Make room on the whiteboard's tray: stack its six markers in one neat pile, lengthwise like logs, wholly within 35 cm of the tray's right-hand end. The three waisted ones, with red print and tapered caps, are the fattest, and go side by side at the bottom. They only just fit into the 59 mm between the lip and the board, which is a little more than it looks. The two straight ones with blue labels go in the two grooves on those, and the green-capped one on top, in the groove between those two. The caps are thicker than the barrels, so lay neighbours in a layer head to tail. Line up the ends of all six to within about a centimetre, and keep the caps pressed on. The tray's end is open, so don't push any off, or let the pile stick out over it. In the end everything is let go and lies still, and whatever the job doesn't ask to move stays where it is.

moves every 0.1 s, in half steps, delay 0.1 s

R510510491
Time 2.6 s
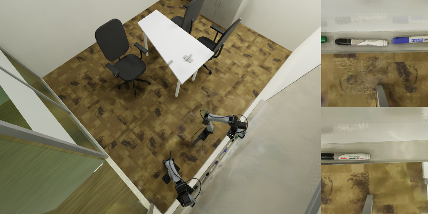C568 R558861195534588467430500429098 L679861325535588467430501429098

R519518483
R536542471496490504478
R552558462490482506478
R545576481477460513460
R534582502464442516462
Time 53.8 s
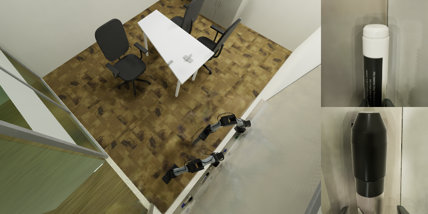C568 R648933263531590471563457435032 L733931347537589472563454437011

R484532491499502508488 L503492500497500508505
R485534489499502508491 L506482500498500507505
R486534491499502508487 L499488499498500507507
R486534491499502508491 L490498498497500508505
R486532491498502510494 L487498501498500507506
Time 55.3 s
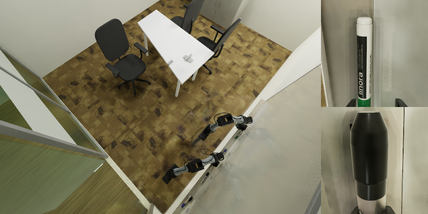C568 R648934262531590470562457435016 L729915351538588472564453439027

R484532491499502511500 L493512447501502510500
R484532491499502511500 L505534458501502513500
R485532492499502511500 L500548479501498513500
R485532492499502511500 L502538496500494506500
R485532492499502511500 L501530499
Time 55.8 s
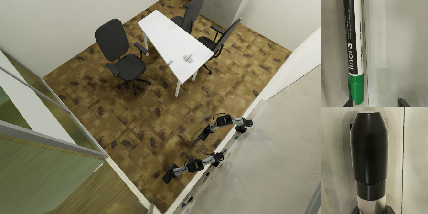C568 R648934262531590470562457435016 L726917344533590471563456436029

R485530492499502511500 L501520499
R485530492499502511500 L504512499
R485532492499502511500 L501510499
R485532492499502511500 L501510499
R485530492499502511500 L499510499
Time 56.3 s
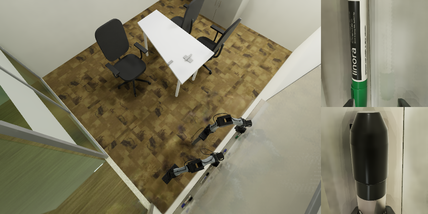C568 R648934262531590470562457435016 L726918344534590471564456437029

R485530492499502511500 L499512499
R485532492499502511500 L499512499
R485532492499502511500 L497512497
R484532491499502511500 L497512497
R485532492499502511500 L497512497
R485532492499502511500 L497512497
R484532491499502511500 L497512497
R485532492499502511500 L499510499
R485532492499502511500 L499506499
R485532492499502511500
R485532492499502511500
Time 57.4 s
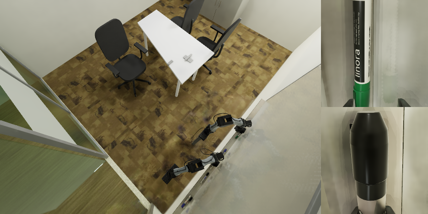C568 R648934262531590470562457435016 L726920344533590471565456438029

R485532492499502511500
R492496497499502508500 L507510502499504499500
R499460501500502506500 L514520504
R497444503 L519528507496506496500
R494430505 L524528506495510494500
R479412503497502497500 L528522507494510490500
R465392499492502494500 L534518508494510490500
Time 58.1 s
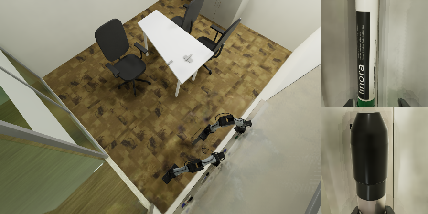C568 R648930262528591469564459435016 L728925345532590470565457437029

R440380465490502485500 L524518503494510490500
R416378438489500478500 L516520500493508493500
R397408405491498481500 L510516499496506493500
R400436391494496484500 L506516498496504496500
R411460381497496484500 L504514499496504496500
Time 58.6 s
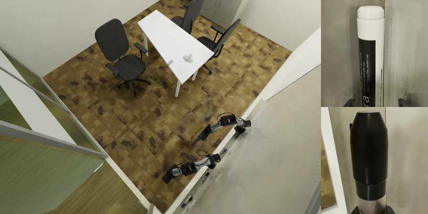C568 R630917253530589465563454437016 L731930345533589468562454437029

R415470383498496486500 L504514499496504496500
R414470392499492487500 L504514499496504496500
R417468397501488486500 L504514499497504497500
R415472399502486487500 L504510499
R414476400501484489500 L500512497
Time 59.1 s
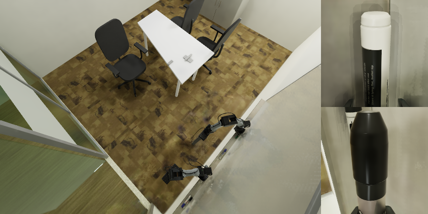C568 R607915227531588463559452436016 L732932345535588468561453437029

R412480401501482492500 L499514499497504500489
R412482404499480493500 L500518497497504500489
R411484405500478494500 L499518496497504500486
R411488408499474496500 L498518494499504501491
R413486408500472497500 L495516497498504504494
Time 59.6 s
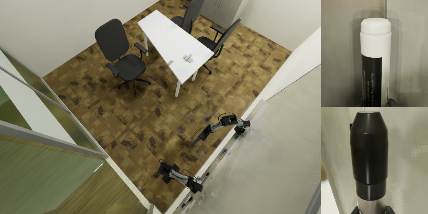C568 R584914202531587462555451432016 L733933345536587467560451437016

R420486410502468496500 L492516497498502504495
R435494424504466499500 L492516499498502504495
R449500433507466502500 L492516497498502504505
R479518465508466503500 L490516498
R496536490508472503500 L490516498
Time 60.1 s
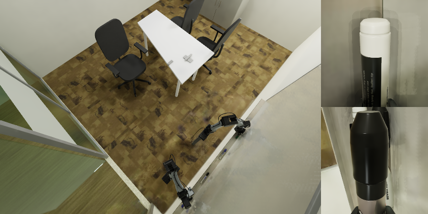C568 R564918183527591470559459430016 L733933345537587467560451437015

R508534503503478500500 L492516499
R513526502499486496500 L490516498500502506500
R513514499498490494500 L490516498500502506500
R513506497496494493500 L490516498500502506500
R511498498496494493500 L490516501
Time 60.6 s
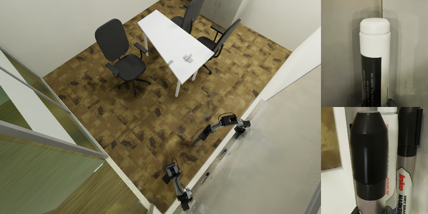C568 R563925182527593476566464434016 L733933345537587467560451437015

R510496502498496494500 L490516501
R510492502498496494500 L490516501
R510492505499496493500 L490516501500502506500
R508492503500496494500 L490516501500502506500
R510492505500496494500 L489516499500502506500
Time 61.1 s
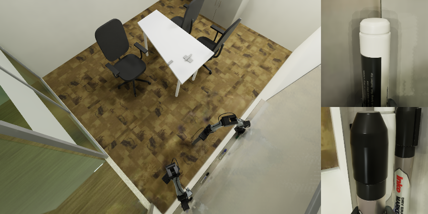C568 R563926182527593475566463435016 L733933345537587467560450437015

R510492505499496496500 L489516499500502506500
R508492503499496496500 L489516499500502506500
R507492505499496496500 L489516499501502507500
R507492505499496496500 L489516499501502507500
R507492505499496496500 L489516499500502506500
R507492505500496494500 L490516501500502506500
R507492505 L490516501501502507500
R507492505 L489516499501502507500
R507492505 L489516499501502507500
R505492503 L490516501500502506500
R505492503 L489516502500502506500
R505492503 L490516501501502507500
R507492505 L489516499501502507500
R505492503 L489516499501502507500
R505492503 L490516501500502506500
R505492503 L490516501500502506500
R505492503 L490516501501502507500
R505492503 L489516499501502507500
R505494503 L489516499500502506500
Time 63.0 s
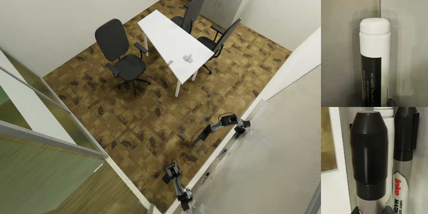C568 R564926182529593476567462436016 L733933345537587466559450437015

R503494503 L489516502501502507500
R503494503 L490516501501502507500
R506506500 L494492500501502504500
R508518501 L499468501501502501500
R508532501 L494452508
R507540499 L491436511
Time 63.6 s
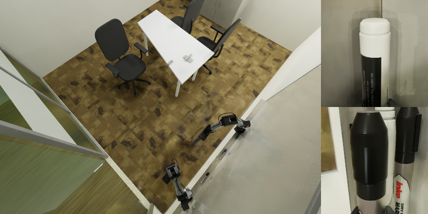C568 R564928182529593476567462436016 L733933345535587466560451437015

R507526496 L480404520
R509510492 L473374532502502493500
R500500500500500500500 L500500500500500500500
R500500500 L500500500500500500500
R497500505 L496524493
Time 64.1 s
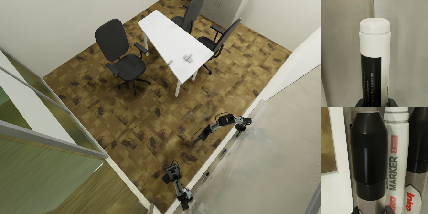C568 R564931182529592476567462436016 L730924348535588468562452437015

R498500504 L497492500
R498500504 L507478502500500494500
R497500505 L507478502500500494500
R498504504 L510450505501500492500
R500506503 L509422508501500489500
R500506503 L494390514499500487500
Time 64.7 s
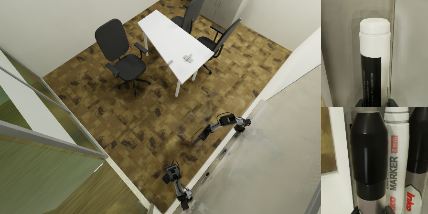C568 R564931182529592476567462436016 L729928347530589467563455437015

R500504506 L479364519500500484500
R500504506 L427378496504518483500
R498502507 L380406467508538482500
R498504507 L356444438517564477500
R498502507 L356472425524580473500
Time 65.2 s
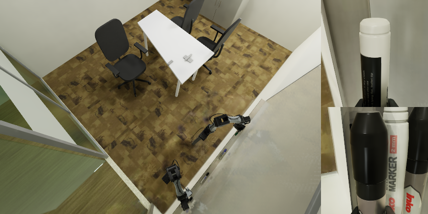C568 R564931182529592476567462436016 L719910348537587469554452431015

R498502507 L376484418529592466500
R498502507 L391488423532596461500
R498502507 L402488429535596458500
R498502507 L408490432537594457500
R498502507 L412492434538592458500
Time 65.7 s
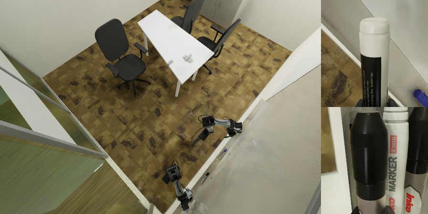C568 R564931182529592476567462436016 L694908331535586463498461408015

R500502506 L414494437538590458500
R498502504 L423492437538588455500
R498502504 L430490436537586454500
R498502504 L437486433535582453500
R498502504 L445480429534578454500
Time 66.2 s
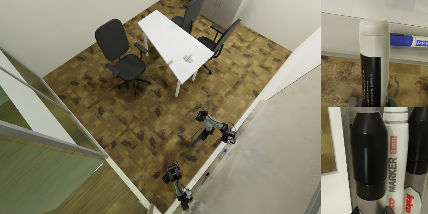C568 R564931182529592476567462436016 L675908315532585459434489426015

R498502504 L449482428533576452500
L454478424530574452500
R498502504 L458470414524574449500
L460464404519576449500
L459462397517578450500
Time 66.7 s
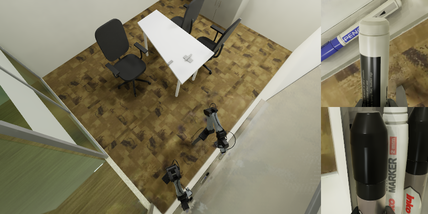C568 R564931182529592476567462436016 L658910301527589463404521479015

L457464391518580452500
L455464383518582454500
L451464375517586456500
L451476364518584463500
L450490357520582469500
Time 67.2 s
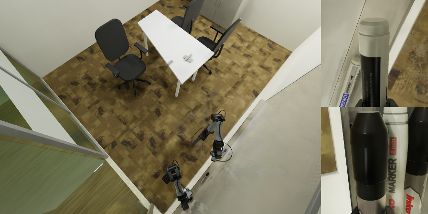C568 R564931182529592476566462436016 L646910281529590466417541537015

L474514371518558484500
L492532392513536497500
L506548438508520503500
L513554467504510507500
L510542481498506507500
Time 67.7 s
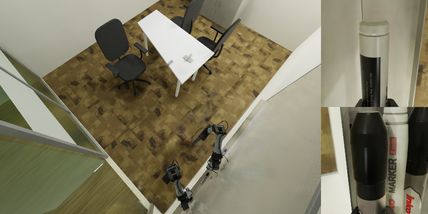C568 R564931182529592476567462436016 L643920262527592473435538566015

L504534486497506505500
L500524484496504504500
L500518484493504504500
L501512486493502504500
L502510490496502504500
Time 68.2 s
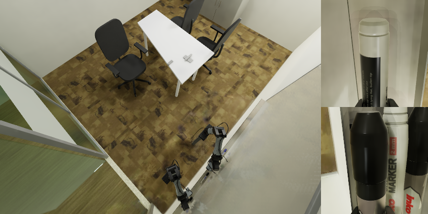C568 R564931182529592476567462436016 L644928261525593473436537567015

L501508489
L501508492
L500508494
L500508494
L502504493
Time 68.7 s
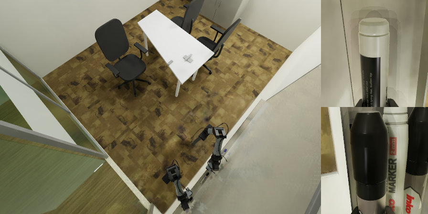C568 R564931182529592476567462436016 L644930261525593473436537567015

L500500494
L500498494
L500496494
L502496496
L502496496
L502496496
L502496496
L500496497
L500496497
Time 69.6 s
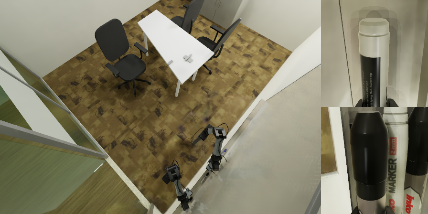C568 R564931182529592476567462436016 L644931260525593472436537567015

L499496496
L497496497
L500496497
L500496497
L500496497
L500496497
L500496497
L500496497
L499496499
L499496499
L499496499
L499496499
L499496499
L499496499
L499496499
L499502499
L499506499
L499506499
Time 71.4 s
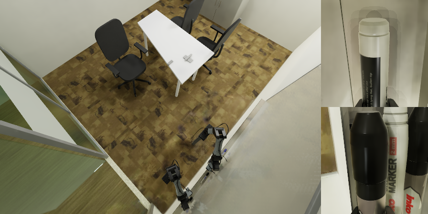C568 R564931182529592476567462436016 L644931260524593472436537567015

L499506501
L500506503
L500506503
L500506503
L500506503
L500506503
L500506503
L498506504
L498506504
L500506503
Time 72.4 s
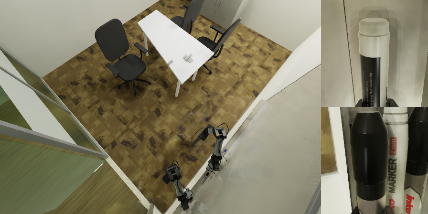C568 R564931182529592476567462436016 L644931259524593471436537567015

L500504503
L500504503
L500504503
L500504503
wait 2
L499506501
L500510500
L500510500
L499508501
L500508503
L500506503
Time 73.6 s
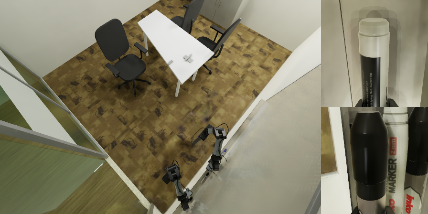C568 R564931182529592476567462436016 L644932260524593471436537567015

L499506501
L500504500
L500504500
L500504500
L499504501
L500504500
L500504500
L500504500
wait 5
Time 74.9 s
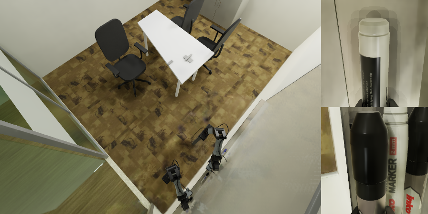C568 R564931182529592476567462436016 L644933260524593472436537567015

hold
R500498503500500500514 L500500500500500500514
R498496504
R497496508 L499496501
R491502514504500502492 L498494504500500500491
R499496499 L498490504500500500495
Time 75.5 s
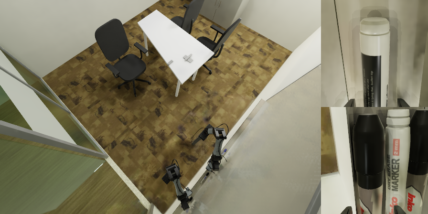C568 R564931184528593478567464435027 L644933260524593472436537567026

R510482475488500495500 L497486505
R512476471486500494507 L496480504500500500506
R518466454479500489507 L494476502497500500500
R522452446475500487505 L493460501
R522440440471500486500 L490446495493500501500
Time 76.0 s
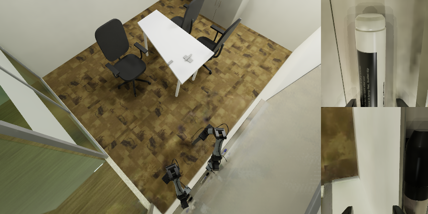C568 R560933190524596487568474432027 L644933261524593473436536568027

R527424434467498484500 L490430495492498499500
R533414428466498482500 L490418495492498499500
R543396427460498476500 L490398501490498498500
R551382434455498470500 L491380508492498497500
R580396472455498468500 L495354518491498492500
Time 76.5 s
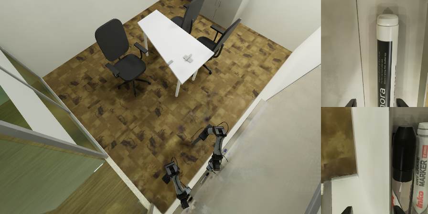C568 R561925190525596484568472432028 L643923260523593470436538567027

R609414508458500468500 L498334528489498488500
R630440537466500474500 L523350565491494487500
R628460547474510477500 L548376599494492484500
R632460543477518477500 L578422626496486490500
R643452541479522473500 L600460633498482494500
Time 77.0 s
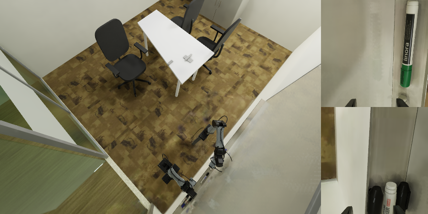C568 R576918205530593478574463443028 L644896265527588461437547562027

R649450544479524470500 L610488635499480499500
R660444548481526466500 L602496626499484501500
R665442554485526462500 L594496617496490504500
R668448562491524463500 L590496613494492505500
R660456556497522463500 L587498610493494507500
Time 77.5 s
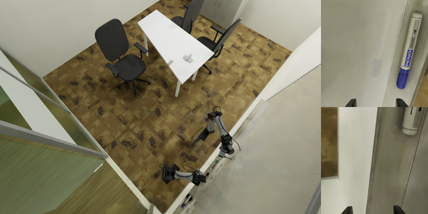C568 R593918223522593472576466445028 L669893292535587465426549547027

R654462553502520466500 L583498603493498507500
R640472537506516468500 L585494596491500508500
R633478529509512471500 L588488587490504506500
R605492516507508469500 L587490586488504508500
R589502512506504468500 L587486580488506508500
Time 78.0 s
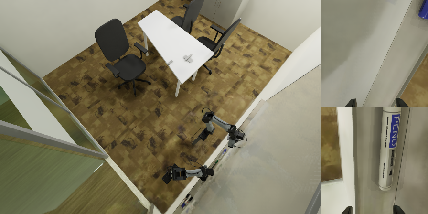C568 R608919231517594469572467439028 L692894317536588468416545530027

R577500512505502466500 L582486583487504506500
R576500510505500466500 L576488585486504505500
R577494512505500466500 L557492583487504503500
R579488510505498463500 L541494576486504502500
R579484510505498463500 L508502557489506502500
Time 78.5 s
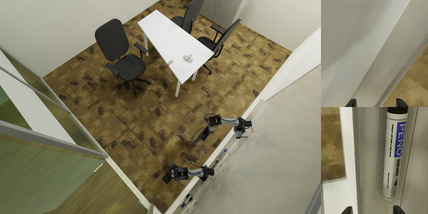C568 R608923231515594469572468438028 L711896339533589468411541519027

R577482512503498465500 L485510546488506505500
R577478512503498465500 L476506518490508504500
R579478510503498465500 L477504499491508502500
R577478509503500465500 L481502485493508504500
R577478509505500466500 L484500485493506504500
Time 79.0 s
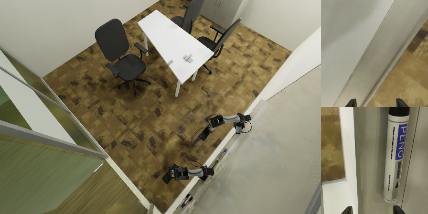C568 R608923231515594469572468438028 L712897348533588465411541518027

R577478509505500466500 L485498486493506504500
R577478509503498465500 L485498486493504504500
R577478509503498465500 L485498486493504504500
R577478509505498466500 L487498488493502504500
R577478509505498466500 L487498488493502504500
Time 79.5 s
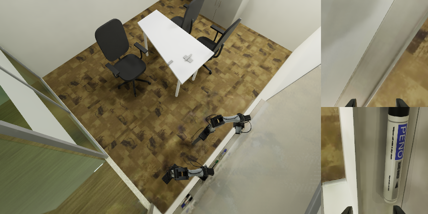C568 R608923231515594469572468438028 L711897348533588465411541519027

R577478509505498466500 L485498489493502504500
R577478509505498466500 L485498489493502504500
R577478509505498466500 L485498489493502504500
R575478509505498466500 L485498489494502505500
R569480508505498469500 L485498489494502505500
R562480506503498473500 L488498492496502504500
R555482505503500476500 L491498492
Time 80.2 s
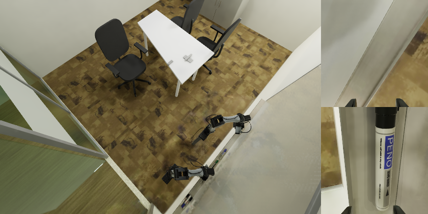C568 R611923231520593470570465438028 L711897347532588464411540520027

R552482504501500477500 L491498492
R549482504501498477500 L491498492
R549482504501498477500 L492498494
R551482506503498476500 L493498493
R548482506503500476500 L493498493
R548482506503500479500 L492498494
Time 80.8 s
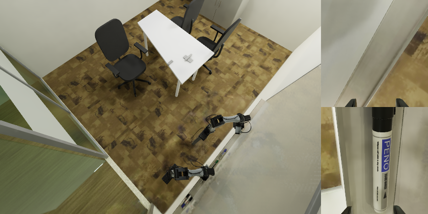C568 R612923231520593470570465438028 L711897347531588464411540520027

R547482504503498479500 L492498494
R547482504503498479500 L492498491
R545482505503498479500 L492498491
R547482504503500479500 L492498494
R547482504503500479500 L493498493
R547482504503500479500 L493498493
R547482504503498479500 L492498494
R547482504503500479500 L493496493
R547482504503500479500 L492498494
R547482504503500479500 L493498493
R547482504503500479500 L493498493
R547482504503498479500 L492498494
R544484504501500480500 L492498491
R535488503501500483500 L493498493
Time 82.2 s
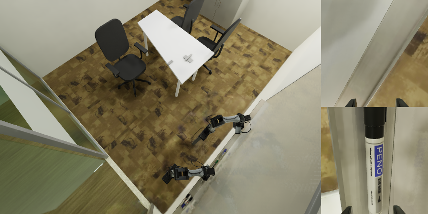C568 R614922232523593470569463438028 L711897347531588464411540520027

R528490502501500486500 L492498494
R525492502501500489500 L492498494
R524492503501500489500 L492498494
R524492503501500489500 L493498493
R524492503501500489500 L492498491
R524492503501500489500 L493498493
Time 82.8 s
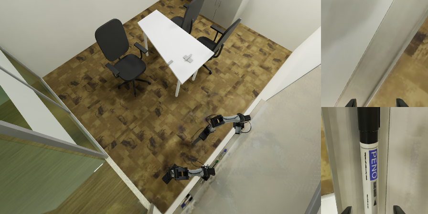C568 R615921232525592470568462438028 L710897347531588463411540520027

R524492503501500489500 L493498495
R521492503501500489500 L493498495
R515494502501500492500 L493498495
R510496502 L495498494
R504498502 L495498494
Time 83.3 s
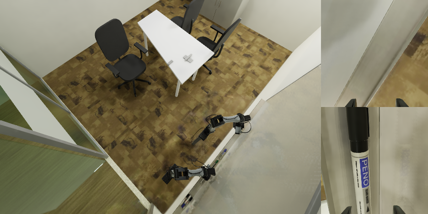C568 R617921232528591471566459437028 L710897347531588463411540520027

L496498496
L496498496
L496498496
L496498496
L496498496
L496498496
L497498497
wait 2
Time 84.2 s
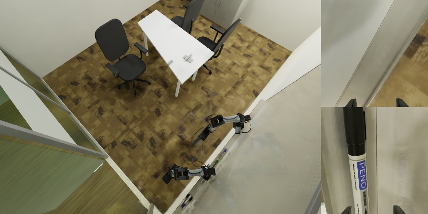C568 R618920232529591471566459437028 L710897347531587462410540520027

hold
R500514497
R503530495
R503544492501498501505
R501558492500498506505
R499556490
R499548493
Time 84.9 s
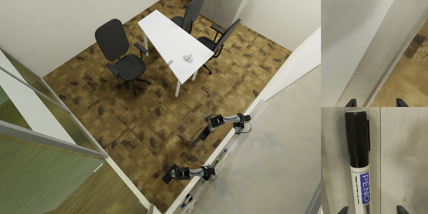C568 R619925232530591471566458438032 L710897347531587462410540520027

R498538491
R496534493
R495532491
R493532493
R492532491
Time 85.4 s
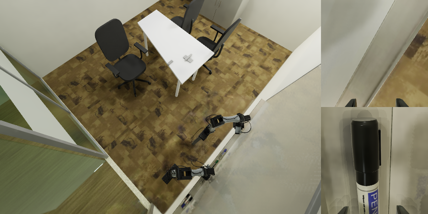C568 R620930232531591471566458438032 L710897347531587462411540520027

R491532492
R491528492
R489522491
R489518491
R489518491
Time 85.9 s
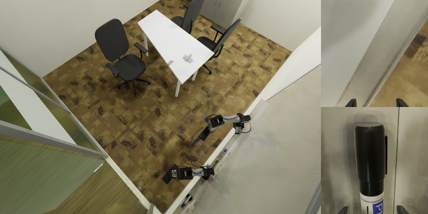C568 R620932232532590471566457438032 L710897347531587462411540520027

R488518492
R486518491
R486518491500500506500
R486518491500500506500
R486518491500500506500
R486516491500500506500
R488516492498500507500
